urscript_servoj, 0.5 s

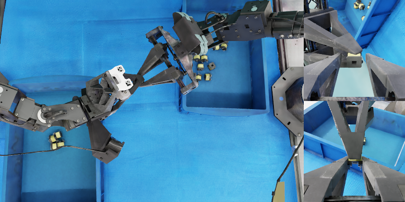R joints -20 6 33 105 51 -130, 7 8 217, -50 83 -25, 86 52 1, 13. L joints -18 -3 31 75 42 -9, -3 21 221, 44 -74 -50, -25 44 -86, 29. Camera -163 9 802, 21 -4 -98, 0 -100 4
servoj([-0.3493, 0.0987, 0.5829, 1.8267, 0.8890, -2.2628]) # right
rq_move(201) # right
servoj([-0.3189, -0.0557, 0.5469, 1.3011, 0.7294, -0.1589]) # left
rq_move(133) # left

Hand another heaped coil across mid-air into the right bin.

servoj([-0.3626, 0.0540, 0.6132, 1.7659, 0.8526, -2.1905]) # right
rq_move(255) # right
servoj([-0.3624, -0.1487, 0.5920, 1.0711, 0.7585, 0.0416]) # left
rq_move(129) # left
